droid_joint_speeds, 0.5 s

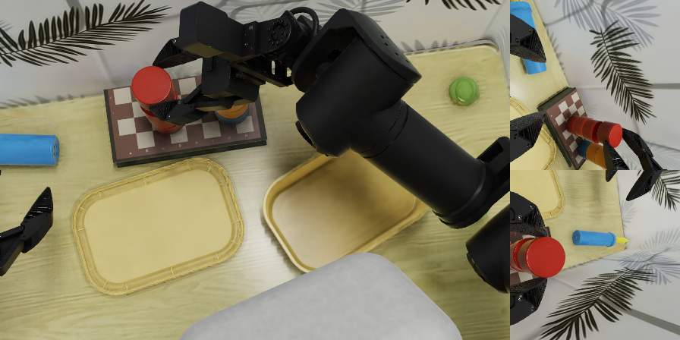R joints -37 -14 42 -105 0 58 53, 468 108 191, 16 74 -66, 98 -21 0, 53. L joints 35 26 32 -147 21 55 -35, 364 297 197, 71 -39 -58, -48 -88 0, 65. Camera 147 24 1119, 20 -3 -98, -16 -99 0

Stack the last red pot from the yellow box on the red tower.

[0.04, -0.02, 0.01, 0.01, 0.00, -0.05, -0.02, 0.54, 0.00, 0.00, 0.00, 0.00, 0.00, 0.00, 0.00, 0.28]
